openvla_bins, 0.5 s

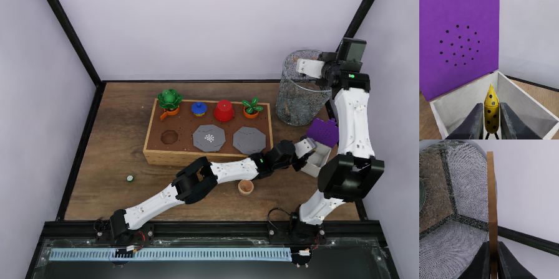R 377 -258 841, 4 -47 88, 2 -88 -47, 5. L 387 42 943, 90 -21 38, 38 78 -49, 13. Camera 938, 0 -53 -85

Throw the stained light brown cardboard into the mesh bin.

128 129 129 127 128 128 0 128 128 129 128 128 128 37
